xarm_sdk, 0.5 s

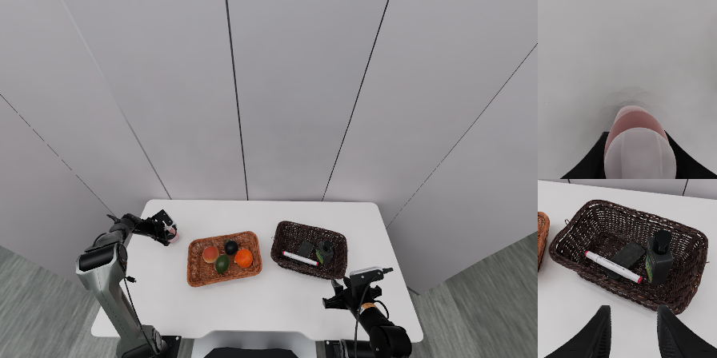R 165 -266 272, 74 17 -65, 22 -98 -1, 32. L 426 394 65, 31 -30 -90, -70 -72 0, 30. Camera -64 -50 1000, 66 0 -75, 1 -100 1
right.set_servo_cartesian([165.1, -266.4, 271.6, -179.1, -49.5, 12.0])
right.set_gripper_position(272)
left.set_servo_cartesian([426.3, 393.8, 64.8, -179.8, -25.8, -44.2])
left.set_gripper_position(254)

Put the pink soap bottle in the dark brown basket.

right.set_servo_cartesian([165.2, -266.2, 271.8, -179.1, -49.5, 11.9])
right.set_gripper_position(277)
left.set_servo_cartesian([421.1, 376.7, 109.3, -179.4, -25.6, -46.2])
left.set_gripper_position(0)
